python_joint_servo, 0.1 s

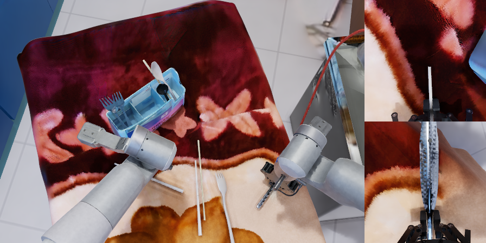R joints 34 38 -62 -84 139 1 -75, 375 -199 26, 0 -1 -100, -73 -68 0, 9. L joints -48 12 75 -59 -132 -16 77, 463 126 26, 12 21 -97, 84 -53 -2, 4. Camera 177 63 1097, 34 -6 -94, -18 -98 0
right.servo_j([0.593, 0.660, -1.089, -1.469, 2.420, 0.023, -1.311])
right.gripper.move(0.009)
left.servo_j([-0.841, 0.211, 1.310, -1.027, -2.305, -0.279, 1.352])
left.gripper.move(0.004)

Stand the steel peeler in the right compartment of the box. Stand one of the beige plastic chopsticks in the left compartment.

right.servo_j([0.612, 0.689, -1.066, -1.538, 2.446, 0.003, -1.365])
right.gripper.move(0.000)
left.servo_j([-0.894, 0.256, 1.349, -1.112, -2.360, -0.319, 1.391])
left.gripper.move(0.000)
